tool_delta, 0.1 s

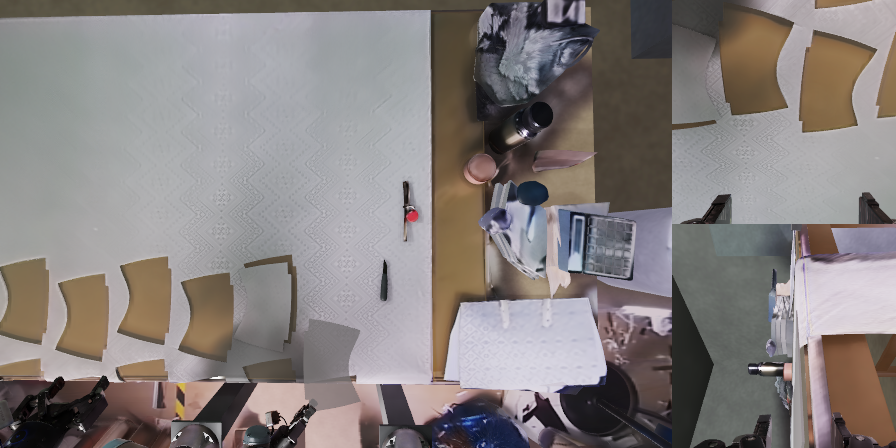R -111 1149 -539, 65 0 76, 1 100 0, 45. L -538 726 -292, 0 88 48, -100 1 -2, 88. Camera 1150, -3 100 3, 100 3 0

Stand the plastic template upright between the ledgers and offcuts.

R499499513500500500496
